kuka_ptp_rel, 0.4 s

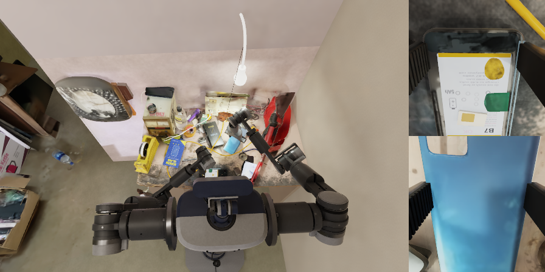R joints -46 93 55 -72 8 105 68, 564 -161 37, 20 -16 -97, -59 -81 1, 72. L joints -103 -110 150 -97 -1 120 -148, 351 58 13, 0 0 -100, 100 -8 0, 68. Camera -133 41 1371, 48 0 -88, -4 -100 -2

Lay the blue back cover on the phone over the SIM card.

R: PTP_REL {A1 5.31, A2 4.50, A3 0.88, A4 -4.38, A5 -0.34, A6 12.75, A7 4.88}
R: GRIP(64.8)
L: GRIP(64.8)
